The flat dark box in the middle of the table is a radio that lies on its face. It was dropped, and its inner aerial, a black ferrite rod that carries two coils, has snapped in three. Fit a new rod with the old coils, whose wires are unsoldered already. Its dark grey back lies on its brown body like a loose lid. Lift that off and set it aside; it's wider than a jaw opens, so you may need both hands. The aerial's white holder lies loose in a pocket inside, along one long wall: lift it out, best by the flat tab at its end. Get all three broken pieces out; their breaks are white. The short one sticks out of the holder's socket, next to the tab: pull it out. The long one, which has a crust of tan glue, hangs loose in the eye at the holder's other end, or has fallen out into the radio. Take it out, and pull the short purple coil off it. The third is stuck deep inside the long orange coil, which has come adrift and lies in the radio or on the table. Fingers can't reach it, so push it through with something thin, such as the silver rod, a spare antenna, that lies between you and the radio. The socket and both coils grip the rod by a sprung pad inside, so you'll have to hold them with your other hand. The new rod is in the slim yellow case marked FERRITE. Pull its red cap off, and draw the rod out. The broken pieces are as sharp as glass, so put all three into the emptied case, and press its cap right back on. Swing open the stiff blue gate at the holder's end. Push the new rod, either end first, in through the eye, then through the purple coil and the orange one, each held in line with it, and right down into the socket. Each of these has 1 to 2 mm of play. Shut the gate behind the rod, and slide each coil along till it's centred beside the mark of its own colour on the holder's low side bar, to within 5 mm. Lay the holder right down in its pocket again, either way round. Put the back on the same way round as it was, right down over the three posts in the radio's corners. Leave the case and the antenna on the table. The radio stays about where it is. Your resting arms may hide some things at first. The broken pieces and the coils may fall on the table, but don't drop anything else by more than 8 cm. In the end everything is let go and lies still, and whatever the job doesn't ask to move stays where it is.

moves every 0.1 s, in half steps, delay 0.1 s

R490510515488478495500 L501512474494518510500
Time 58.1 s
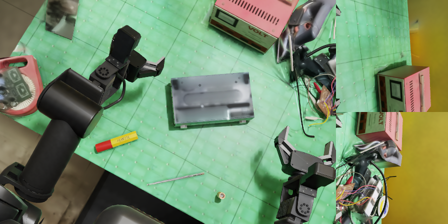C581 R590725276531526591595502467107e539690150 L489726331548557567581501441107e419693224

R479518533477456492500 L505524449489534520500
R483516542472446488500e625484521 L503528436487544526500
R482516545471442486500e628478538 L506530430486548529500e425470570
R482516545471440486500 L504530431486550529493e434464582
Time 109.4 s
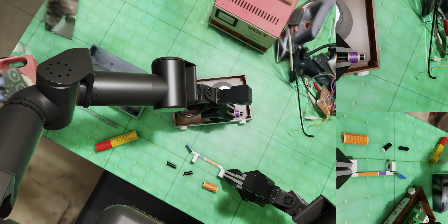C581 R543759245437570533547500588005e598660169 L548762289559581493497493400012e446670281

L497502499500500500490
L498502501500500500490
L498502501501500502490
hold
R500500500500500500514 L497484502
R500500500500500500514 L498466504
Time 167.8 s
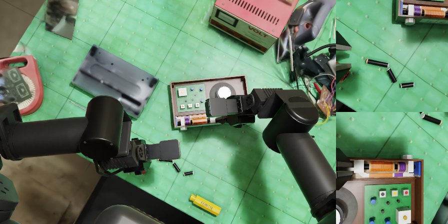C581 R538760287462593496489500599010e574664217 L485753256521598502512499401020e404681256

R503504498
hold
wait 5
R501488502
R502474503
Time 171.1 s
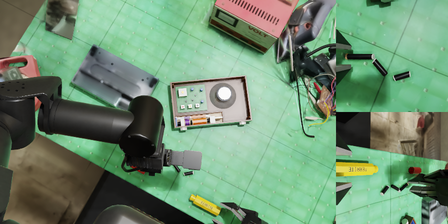C581 R536755219430561536546500589041e597656151 L493761255509600499491500400023e424678273

hold
hold
R495520503 L502512499
R491540505 L504524500
R488540502 L503524498
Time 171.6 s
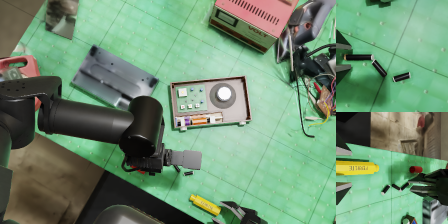C581 R535757220430561536546500589041e596657152 L493763255509600499491500400023e424677273

R490532499 L503514498e514486520
R495518499 L503506498e512486521
R498506497 L499502510
R498502497500500500460 L500500504500502500477
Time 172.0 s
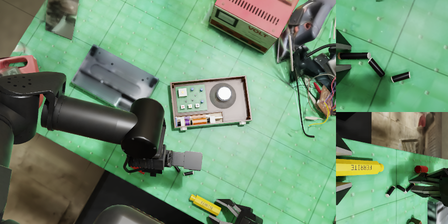C581 R534762221430561536546500589041e594662154 L494765255509600499491499400023e426676275

R498500497500500500460 L498500501500502500477
R500500496500500500472 L501500502500500500486
R500502496500500500476 L500500500500500500490
R500502496500500500476 L500500500500500500490
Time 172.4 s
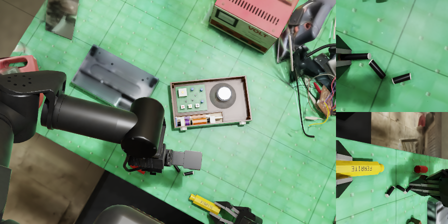C581 R534762220430561536546500589025e594662154 L494765255509600499490500400011e426675276

R499500498500500500476 L502500499500500500490
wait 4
L486494503500510500490
L474486510500520500490
L454488524503534501490
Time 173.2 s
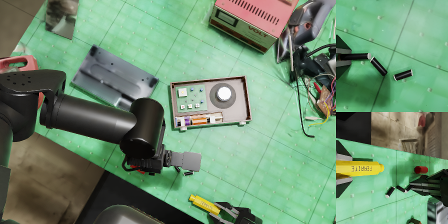C581 R534762220430561536546500589025e594662154 L492765255509600497485499401011e425674277

L443494533502544499490
L453504527503530501490
L472508520504514502490
L491506505
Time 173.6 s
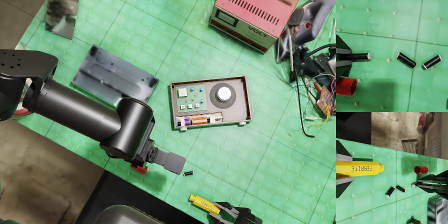C581 R534762220430561536546500589025e594662154 L484765259508600496464499407011e421665285

L498502504
L500500504500500500514
L499500503500500500513
L499500503502500499510
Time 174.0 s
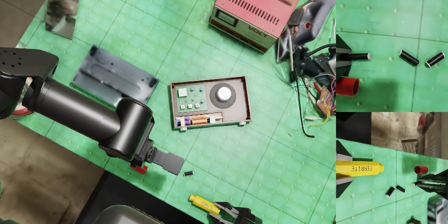C581 R534762220430561536546500589025e594662154 L483765259508600496462499407016e421664285

hold
Le501492506
Le503492505
L500500504
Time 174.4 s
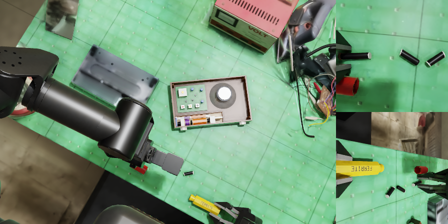C581 R534762220430561536546500589025e594662154 L483765259508600496462500407022e421664286

L512484498
L521468493500502500500
L543472487499526498500
L552486486499548498500
